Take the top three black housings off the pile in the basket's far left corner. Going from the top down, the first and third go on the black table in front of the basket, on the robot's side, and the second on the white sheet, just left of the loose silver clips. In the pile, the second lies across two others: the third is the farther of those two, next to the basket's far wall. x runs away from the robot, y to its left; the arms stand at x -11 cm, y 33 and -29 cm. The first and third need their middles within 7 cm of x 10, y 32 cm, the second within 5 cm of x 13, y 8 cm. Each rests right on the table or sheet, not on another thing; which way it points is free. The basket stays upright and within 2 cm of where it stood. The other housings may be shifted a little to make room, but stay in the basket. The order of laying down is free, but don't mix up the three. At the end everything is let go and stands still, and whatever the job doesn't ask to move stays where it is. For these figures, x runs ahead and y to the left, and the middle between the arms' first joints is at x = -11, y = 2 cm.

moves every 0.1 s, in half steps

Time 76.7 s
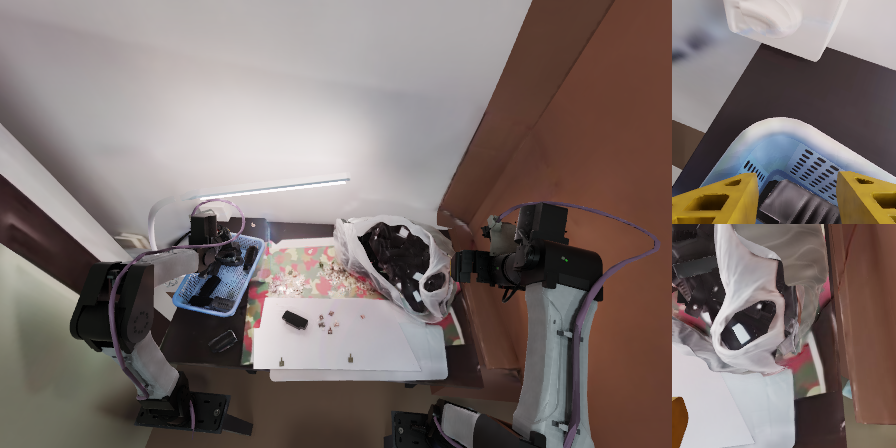C551 R581636330505588547599500490094 L404692392481565574593488534034

L499538492490500499500
L499544492488500500500
L499548490486500500500
L499548490486500500500
L499544492488500500500
L499540492490500501500
L499538492490500501500
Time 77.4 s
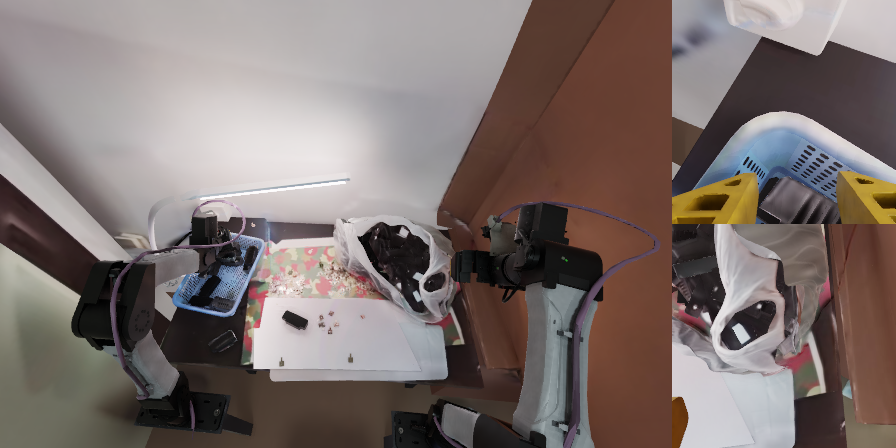C551 R581636330505588547599500490094 L405694392481565573593489534034

L499538492490500501500
L499536494490500499500
L499530494492500501500
L499518496
L499506496
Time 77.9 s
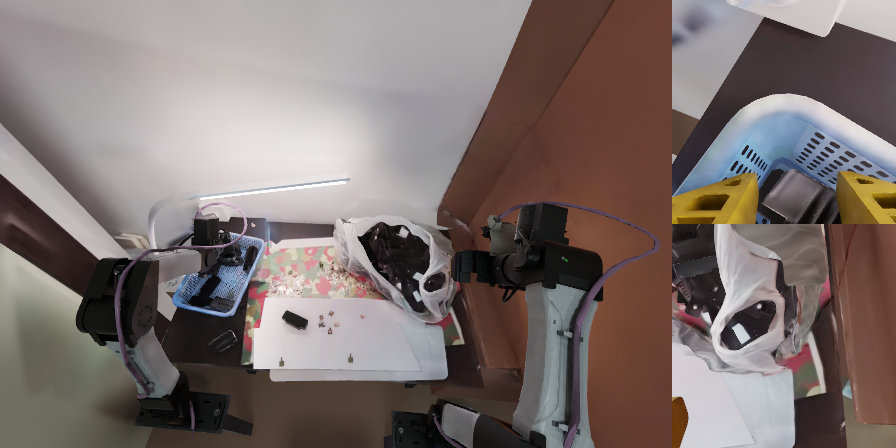C551 R581636330505588547599500490094 L404698391481568571593490535034

L499506496
L499506496
L499506496
L499506496
L499506496
L499506496
L499506496
L499506496
L499504496
L499504496
L500504498
L500504498
L500504498
L500504498
L500504498
L500504498
L502504498
L506504497
L510504499498502498500
L512504498
L514504498498504498500
L516504498
L518504498
L522504499498506498500
L522504499498506498500
L520504499
L518504499
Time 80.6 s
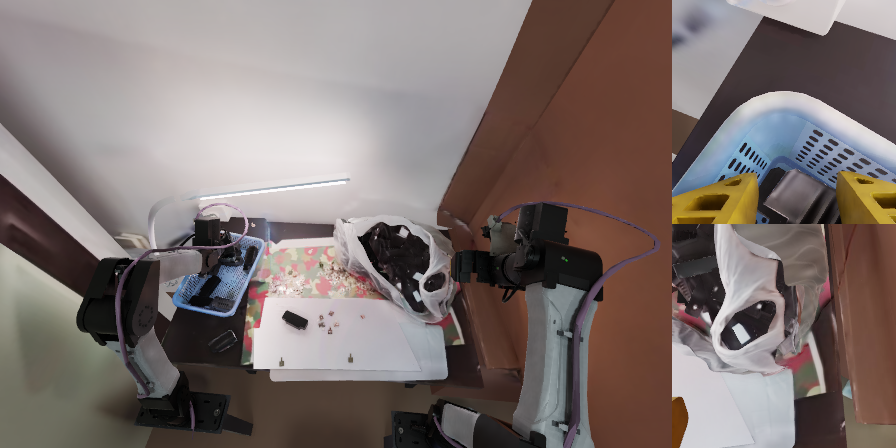C551 R581636330505588547599500490094 L405698391480567571593491535034

L516504498
L516504498
L516504498
L516504498
L514504498
L512504498
L508504499
L508502499
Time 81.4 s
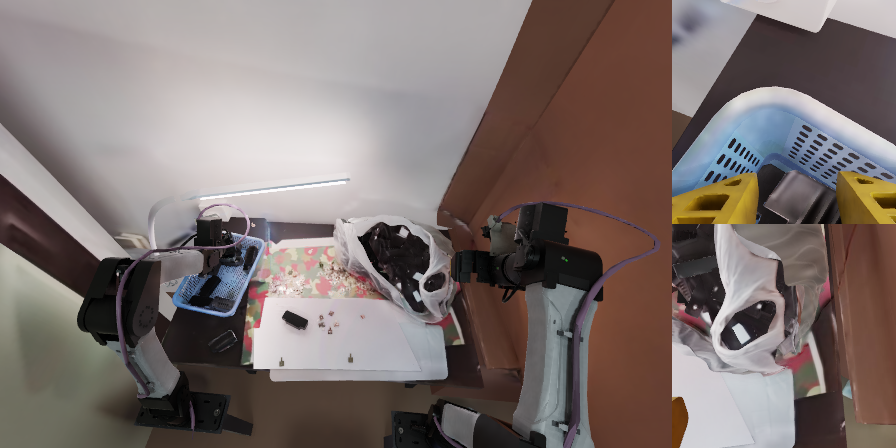C551 R581636330505588547599500490094 L406698391481568571594491534034

L506502499
L506502499
L510502499
L514502500
L512480502504504497500
L510460503510504497500
L505438505514502498500
L503418508520500497500
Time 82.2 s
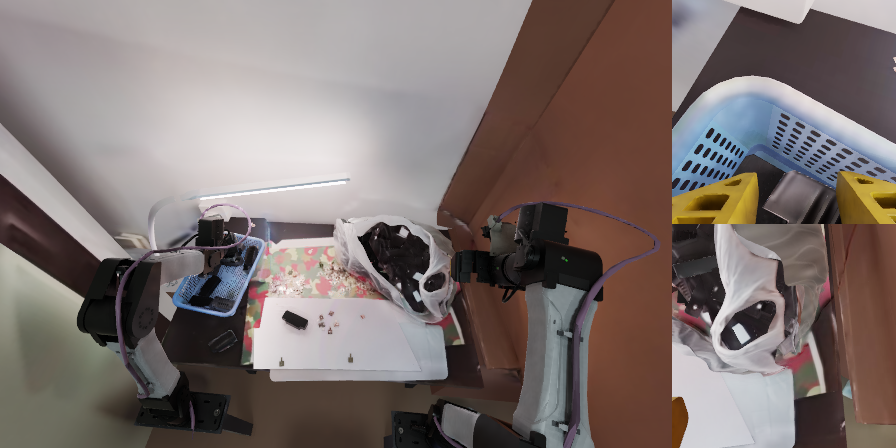C551 R581636330505588547599500490094 L409698391484569571595490531034

L497422510520506501508
L492428513521510505508
L490440516519520509519
L492450513516530514514
L490448516518534514522
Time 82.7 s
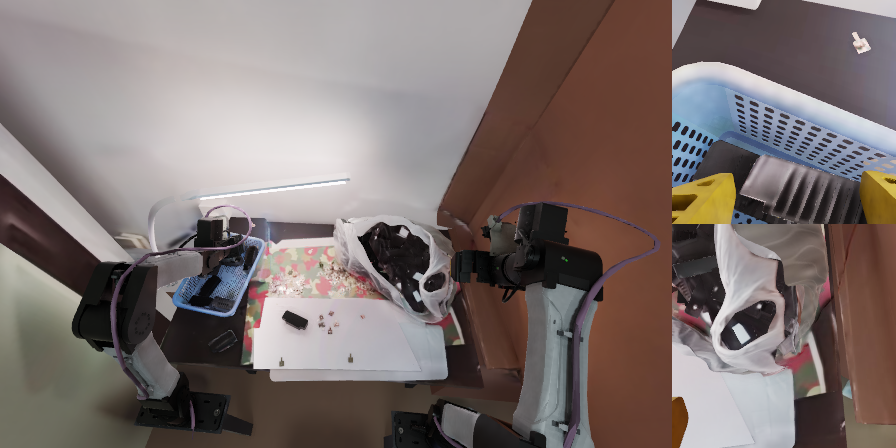C551 R581636330505588547599500490094 L414697388496571570598490515058

L488452516518534514515
L486452516518528514508
L486452518520526513514
L486456516520528515514
L484456518520524513508
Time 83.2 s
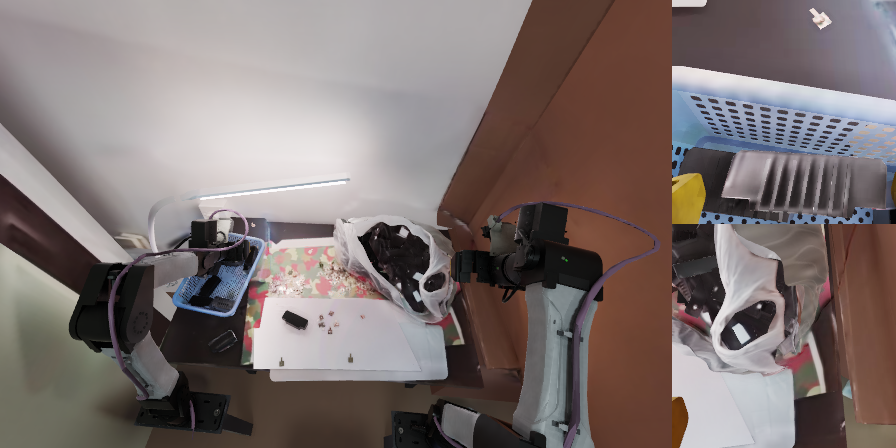C551 R581636330505588547599500490094 L416699387509572569600493493083

L478454519520514511500
L478454519519506509500
L477454521519500509500
L474454520519496507500
L473454520519494507500
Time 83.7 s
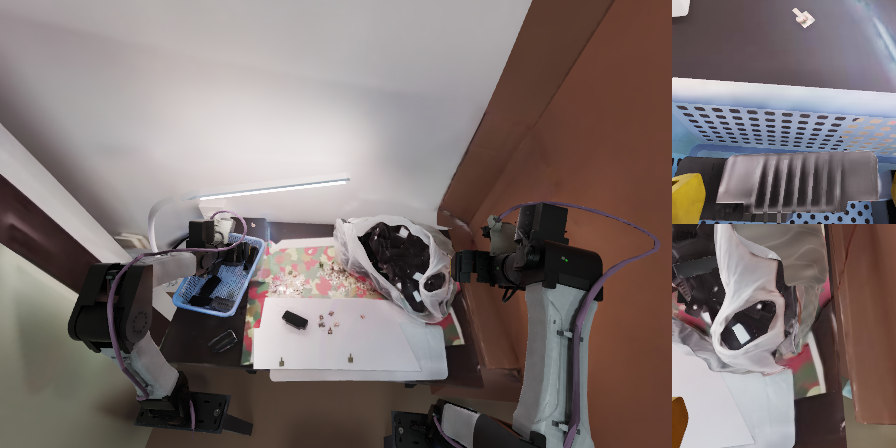C551 R581636330505588547599500490094 L416699387513572568599495486083

L473456520517494506500
L479456521517494506500
L487460522517494504500
L494472517512496502500
L497486510506498501500
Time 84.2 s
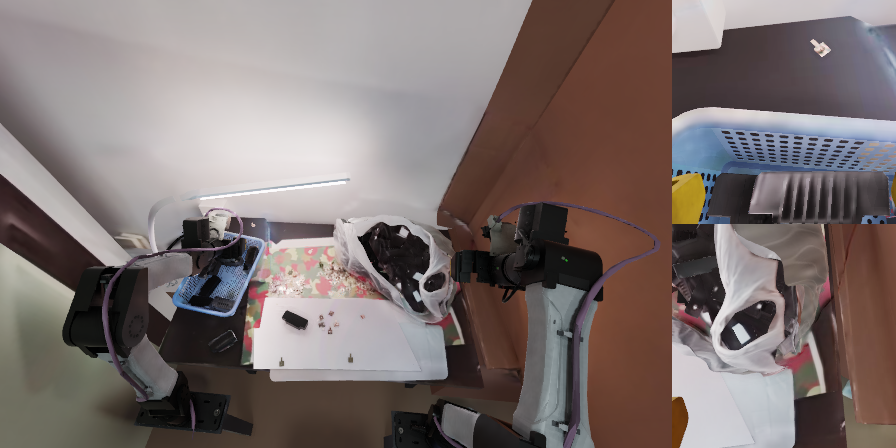C551 R581636330505588547599500490094 L413693389510567574599499488083

L499496504
hold
hold
L506502503498500498509
L511504507498502498509
L515506508496502499505
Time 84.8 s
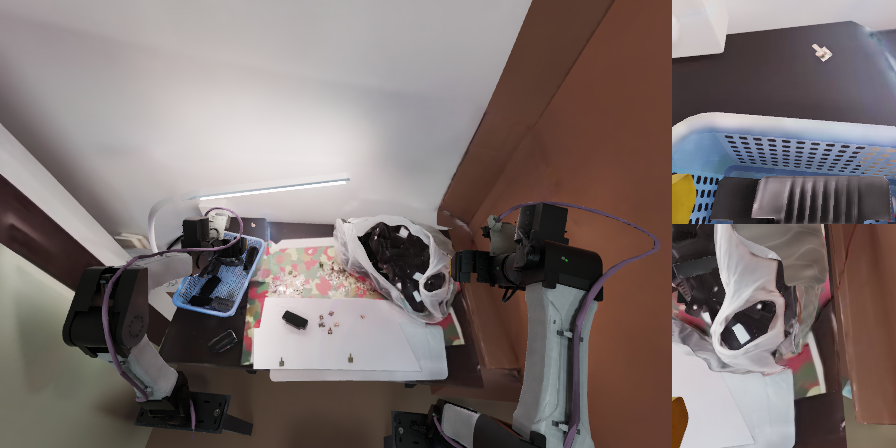C551 R581636330505588547599500490094 L413693390510566574599499488091

L519510509
L517514508494502499500
L516522502492502499500
L514526498490502499500
L512530496490502497500
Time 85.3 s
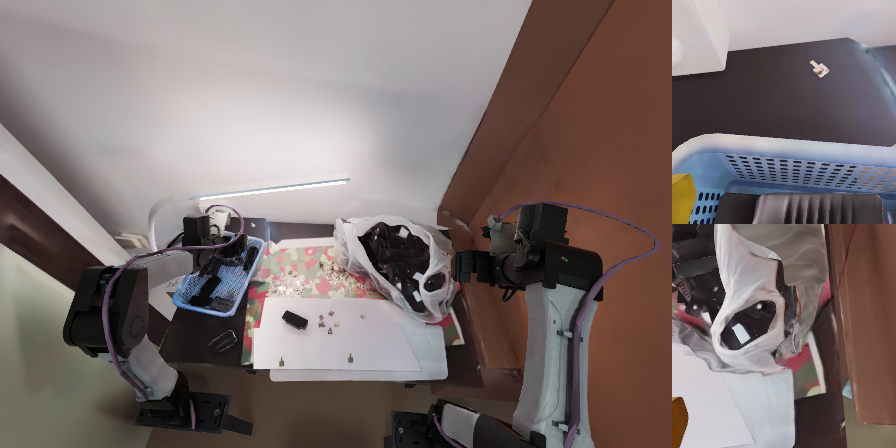C551 R581636330505588547599500490094 L414691391510564576599500488091

L510530497490502497500
L510530497490502497500
L509526495490502499500
L507516495494500499500
L504506497
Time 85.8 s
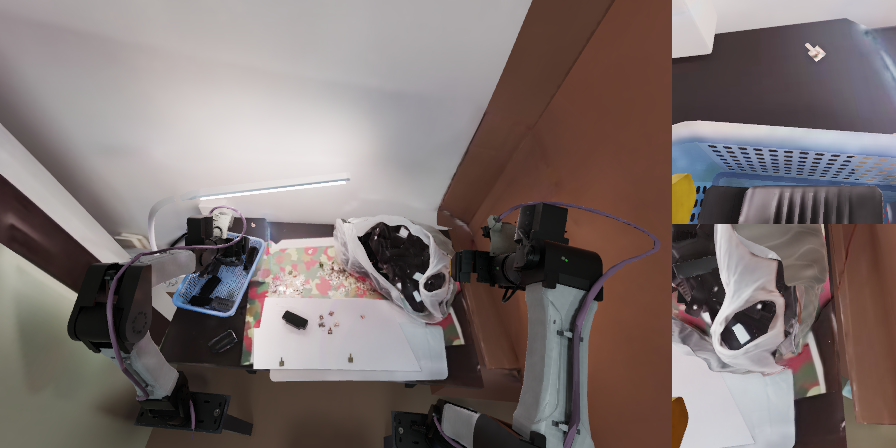C551 R581636330505588547599500490094 L415694391510568573599499487091

hold
hold
hold
L498506500498500500500
L498512500
L498516498
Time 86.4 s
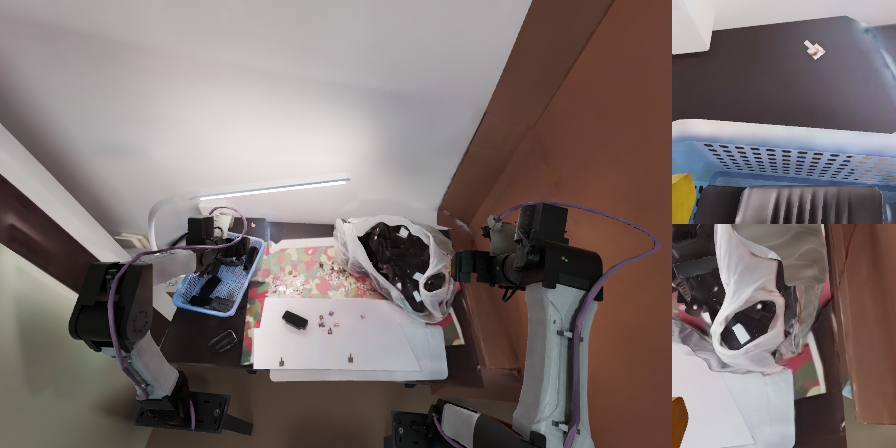C551 R581636330505588547599500490094 L415695391510568572599498487091

L498518498496500501500
L498518498
L498518498496500501500
L498512498
L498504498
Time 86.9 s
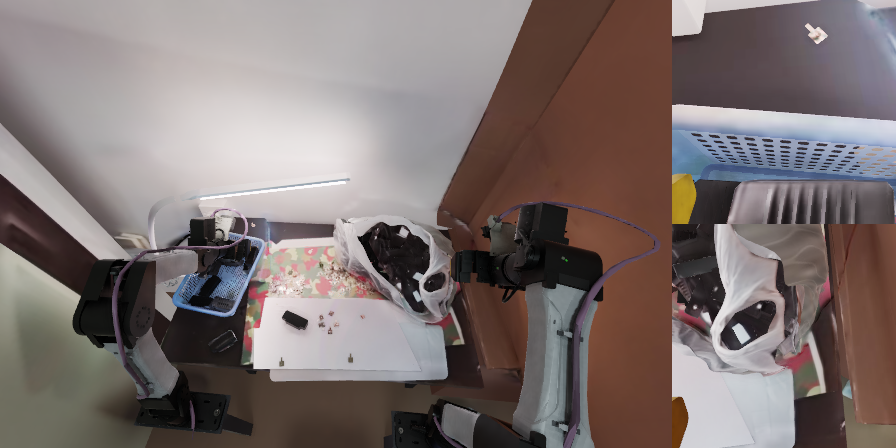C551 R581636330505588547599500490094 L415698390510570570599498488091

hold
hold
L498504498500500500493
L498506498498500500493
L498506498498500500489
L498508498498500500493
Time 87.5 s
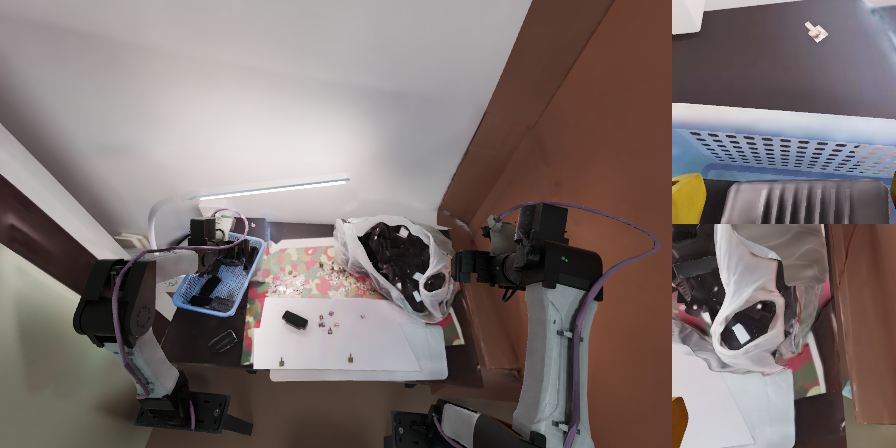C551 R581636330505588547599500490094 L415699390510571570599498488080

L500506498
L500504498
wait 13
L500502500500500500492
L500502500500500500492
L500502500500500500485
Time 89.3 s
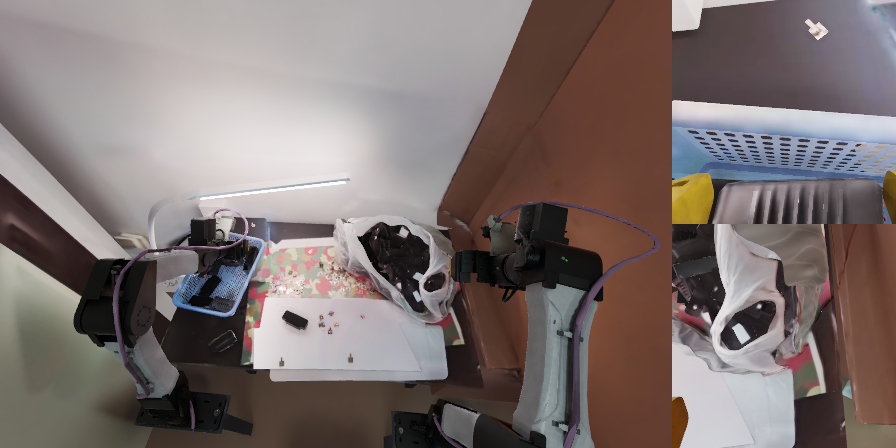C551 R581636330505588547599500490094 L415699390510571570599498488075

L500502500500500500492
L500502500500500500486
L500502500500500500492
L500502500500500500492
L500478502506500501492
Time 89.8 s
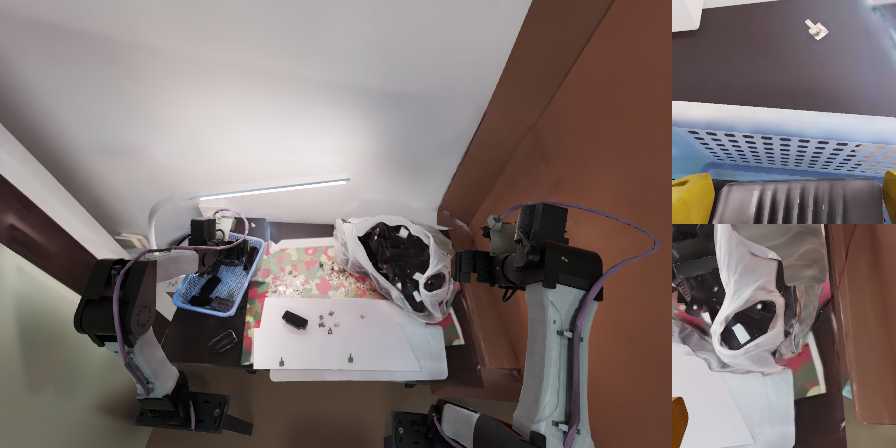C551 R581636330505588547599500490094 L415699390510571570599498488075

L499454504512500500490
L499432506516500500490
L499410508522500499490
L500392514530500500490
L501386518534500499490
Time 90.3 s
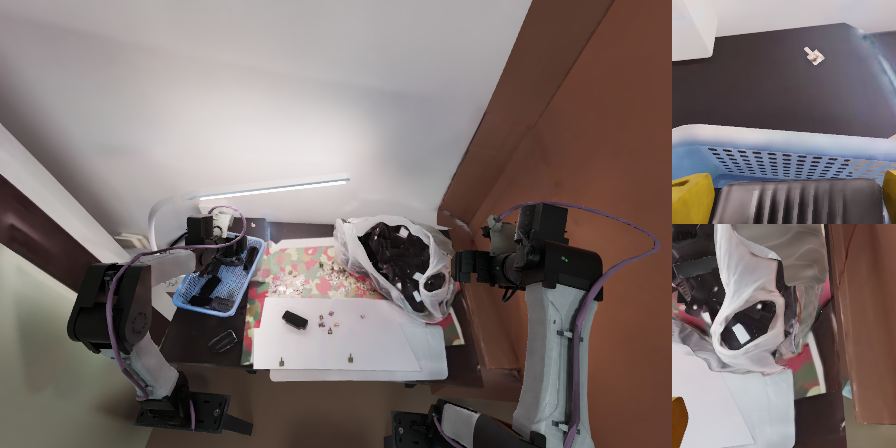C551 R581636330505588547599500490094 L415692391510566574599499488075

L502412516528500500490
L502434512522500499490
L499450508516500500490
L499456506514500500490
L501456506514500500490
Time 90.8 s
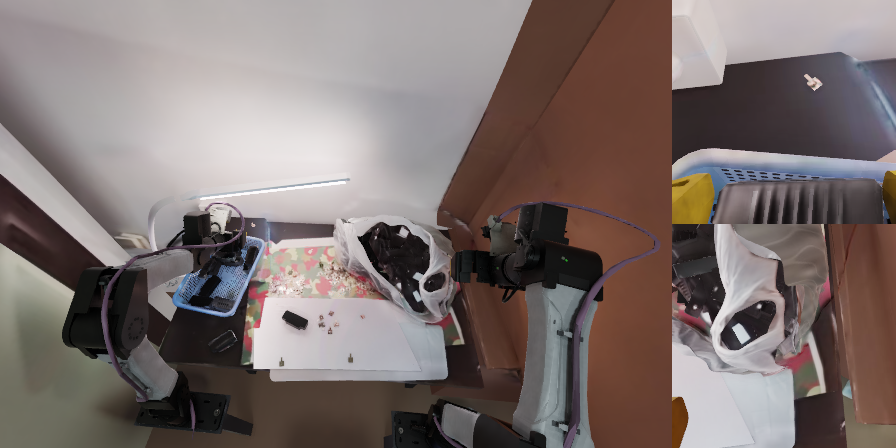C551 R581636330505588547599500490094 L415688393510562578599499487075

L501456504514500500490
L499458504512500500490
L499468504510500501490
L501486504
hold
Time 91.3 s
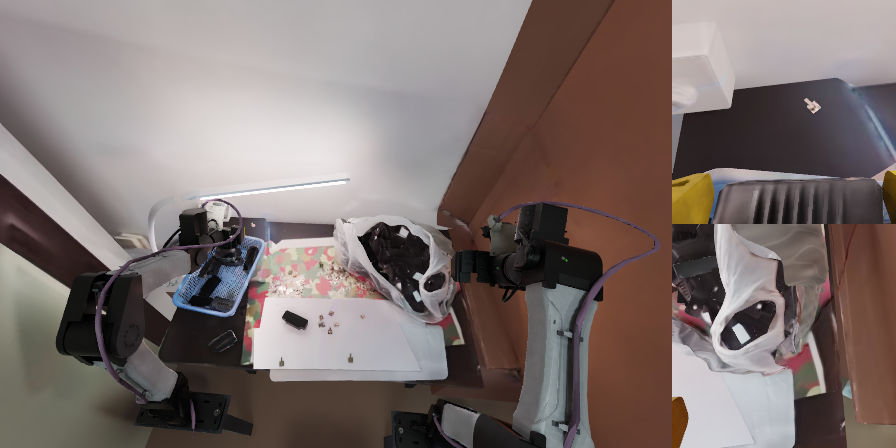C551 R581636330505588547599500490094 L415682393511557582599500487075

L500506500
L500506498
L500506498
L500506498
L500506498
L500506498
L500506500
L500504500
L500504500
L500504500
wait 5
L499502476498504498490
L495498452498508498490
L493494424498512498490
L492474414504514497490
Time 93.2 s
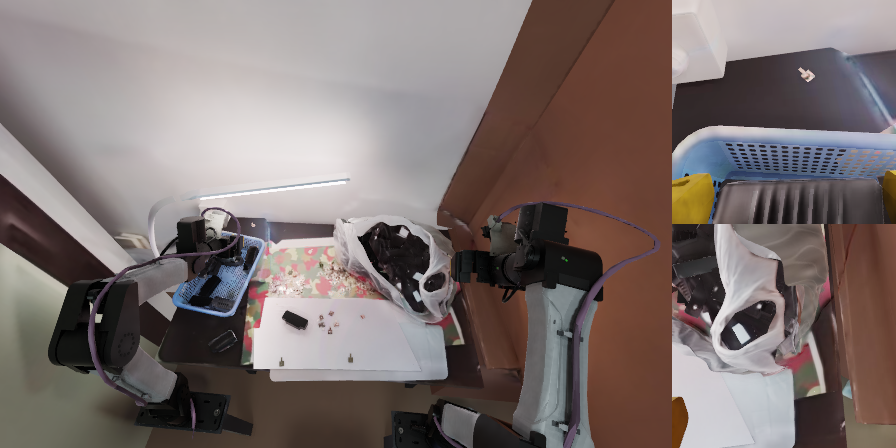C551 R581636330505588547599500490094 L415685387512560579599500485074

L491466424506514497490
L495472422504518497490
L497482418497520496490
L496490416495520497490
L496490414494522499490
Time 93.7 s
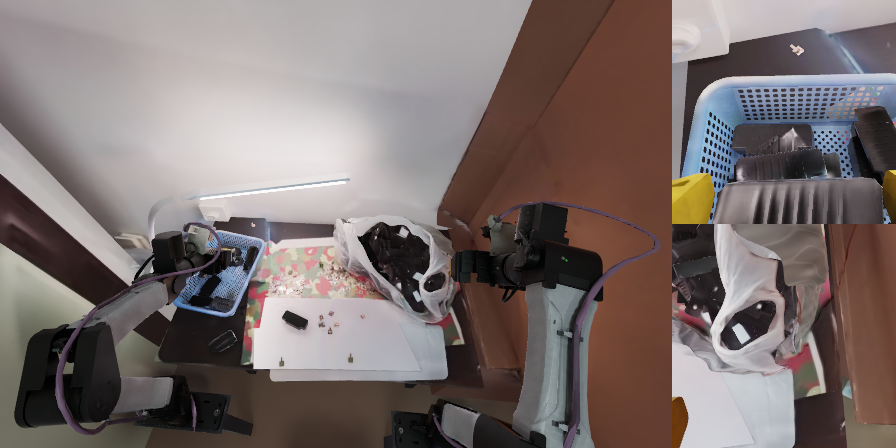C551 R581636330505588547599500490094 L411680370519558579597500477074

L497494409492526499490
L500498411490526499490
L501502407488526500490
L505504402486528498490
L505506404486526498490
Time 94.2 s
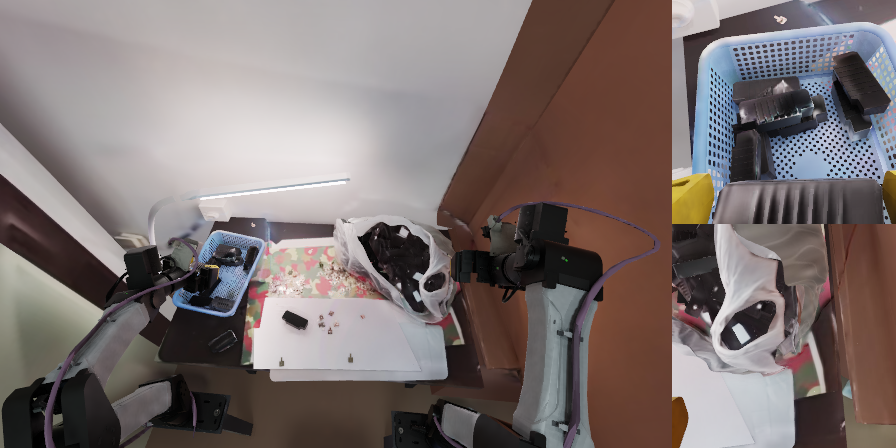C551 R581636330505588547599500490094 L407677355525561575595501468074

L506508400486526498490
L510512396485528496490
L514514409487526496490
L515516407487524494490
L517518405487524494490
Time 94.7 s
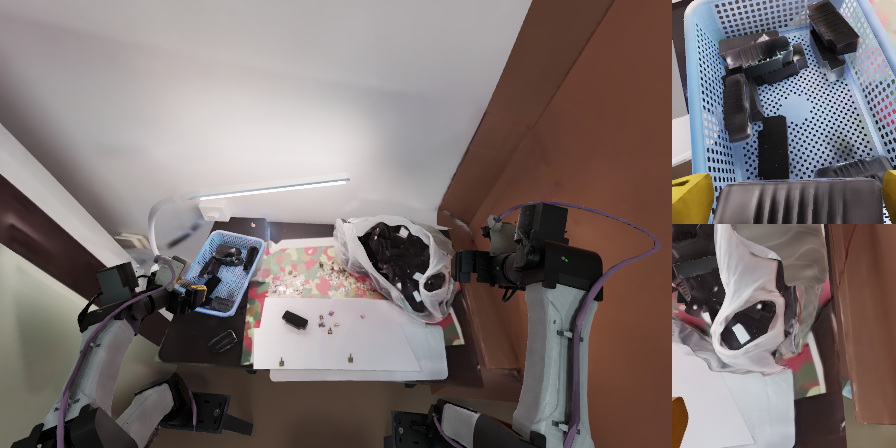C551 R581636330505588547599500490094 L404677342529565570591502459074

L517514421489520493490
L522514424491520493490
L525514430491520491490
L521512432493516491490
L523506448495514491490
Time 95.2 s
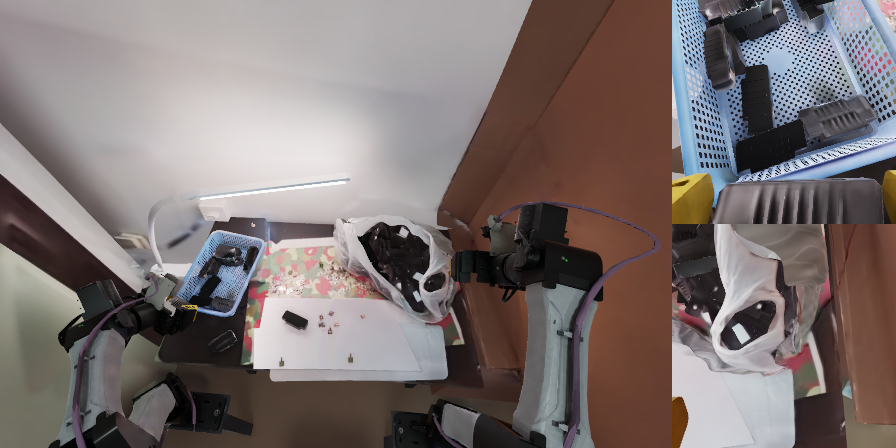C551 R581636330505588547599500490094 L402680330532570565589502454074

L526504456496514488490
L525502460496512488490
L523500462496510488490
L524498466498508488490
L524496468498508488490
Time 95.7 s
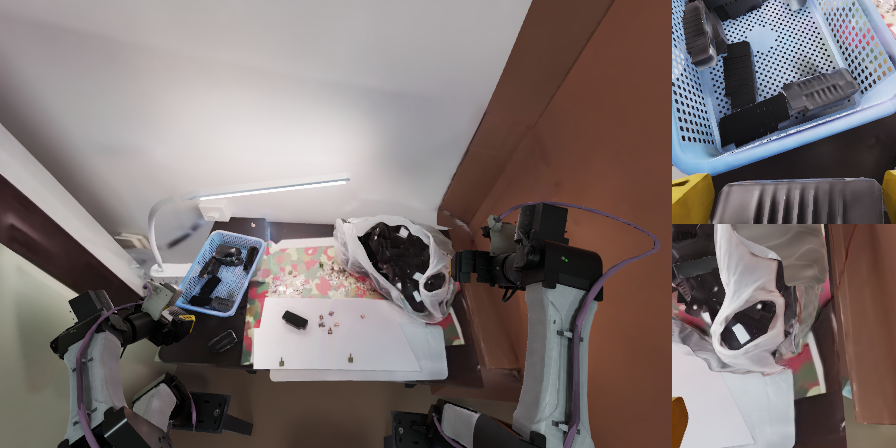C551 R581636330505588547599500490094 L402682323534572561587501451074

L522494471501508490490
L522494473500508488490
L521492475500506488490
L522490483502506488490
L525490488502504488490
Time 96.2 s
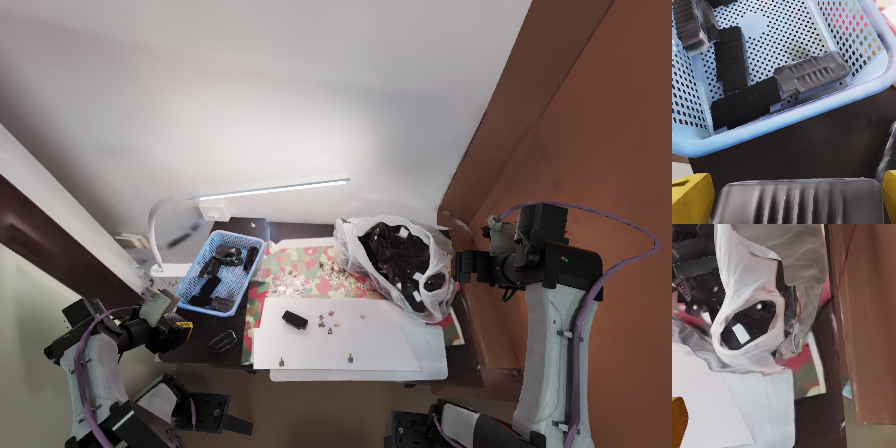C551 R581636330505588547599500490094 L401682320534573559586501449074

L523488493502504488490
L522488495502502488490
L522488495502502488490
L522488495502502488490
L518490496502502488490
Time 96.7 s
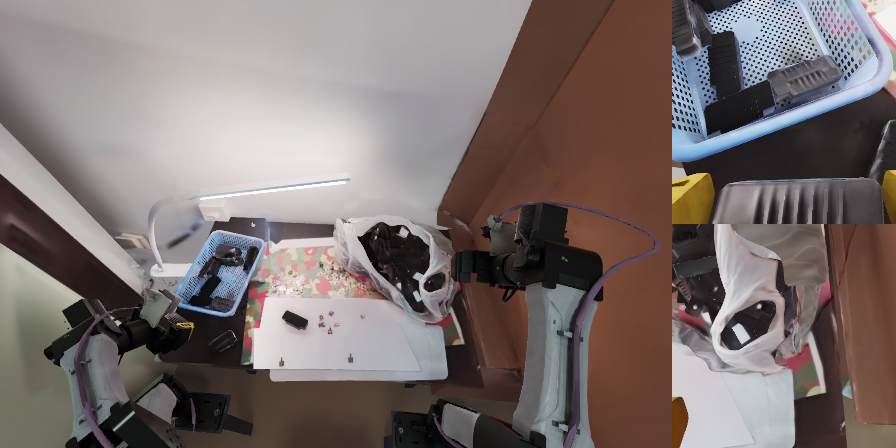C551 R581636330505588547599500490094 L403682319537571559585499448074

L514492496501500492490
L506494499
L502496500
hold
hold
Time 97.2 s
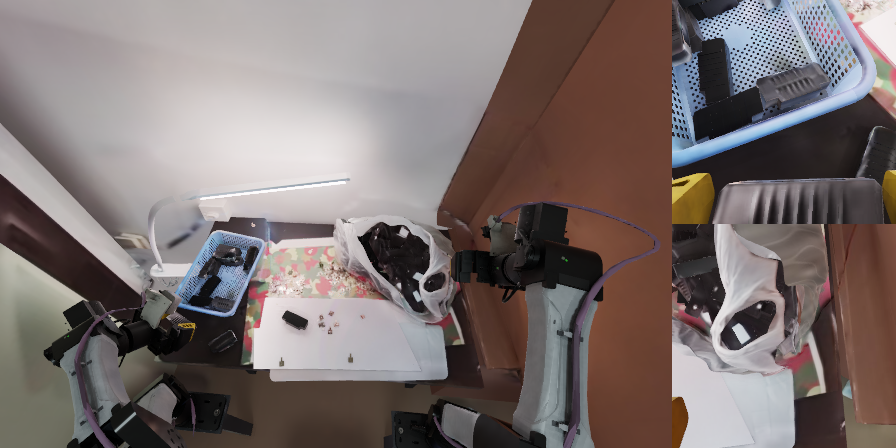C551 R581636330505588547599500490094 L405681319539570560585497448074

L496498503
L496498503
L496498503
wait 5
L500520500
L498540500
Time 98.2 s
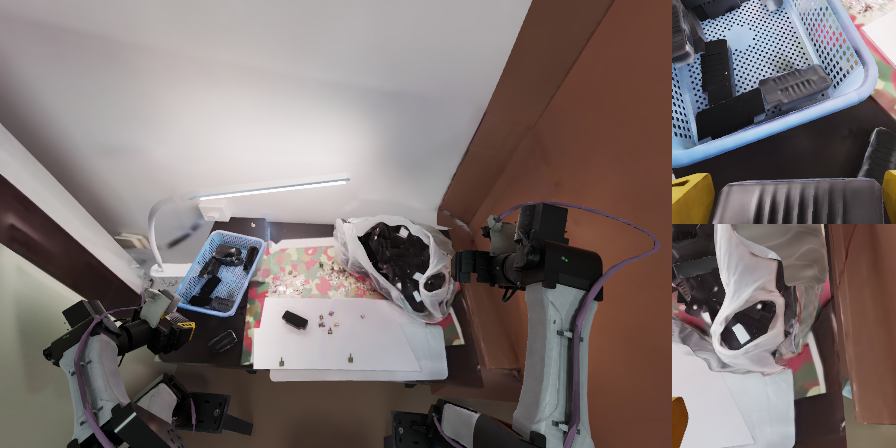C551 R581636330505588547599500490094 L404681319539570560585497448074

L498568502
L498586500
L496574503
L493562505
L491554507505500505490
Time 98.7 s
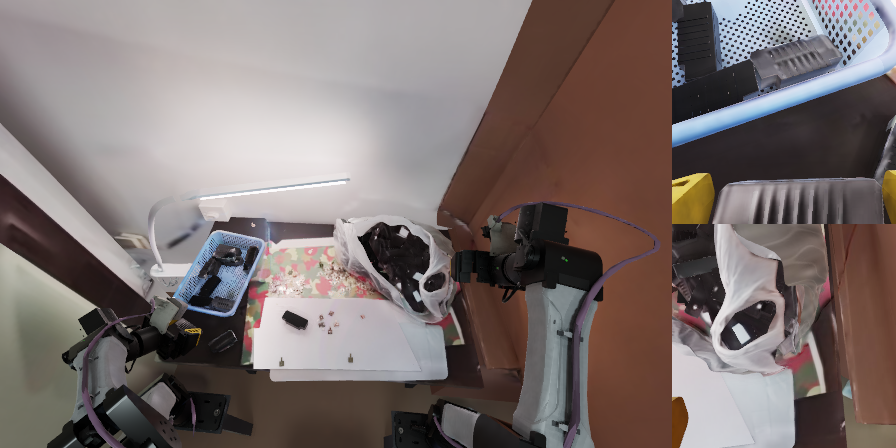C551 R581636330505588547599500490094 L404693319540570559586495449074

L495552505505500505490
L496548503
L498534502
L498528500
L502528498
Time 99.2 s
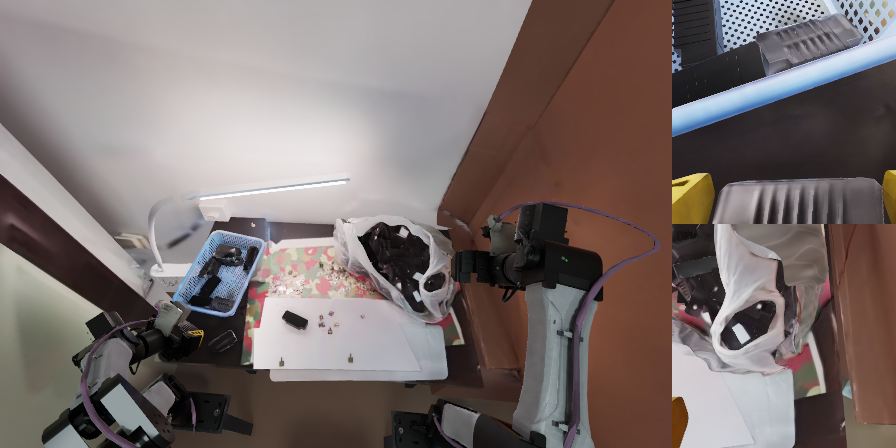C551 R581636330505588547599500490094 L403699320538570560586497448074

L503532495
L507532495
L505532495
L505530495
L505524493
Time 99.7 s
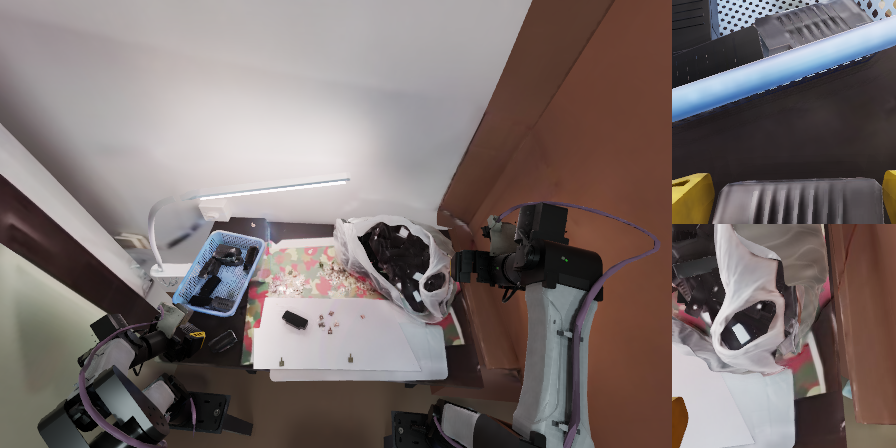C551 R581636330505588547599500490094 L403702320538570560586497448074

L505518493
L505514493
L509514493
L509514493
L509514491
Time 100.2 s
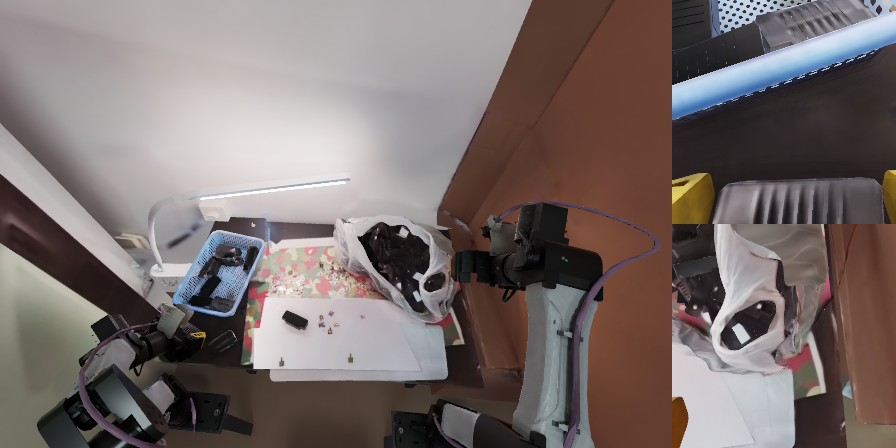C551 R581636330505588547599500490094 L403703321538570561586498448074

L507512493
L505508495
L502504498
L500500500
L500500500500502500514
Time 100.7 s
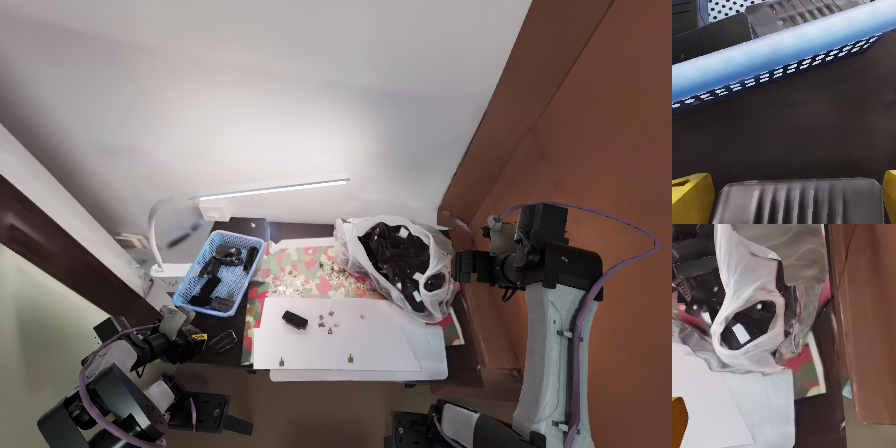C551 R581636330505588547599500490094 L404705320539570560586497448074

L500500500500502500512
L500500500500502500509
hold
hold
hold
